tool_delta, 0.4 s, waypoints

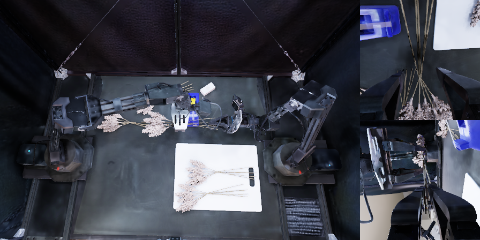R 124 851 298, -100 -1 0, -1 100 -7, 4. L -6 842 298, 6 99 -11, 1 -11 -99, 46. Camera 971, 0 94 34, 100 0 0

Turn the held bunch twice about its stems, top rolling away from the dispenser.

R500499500501501410496 L499499503481511495510
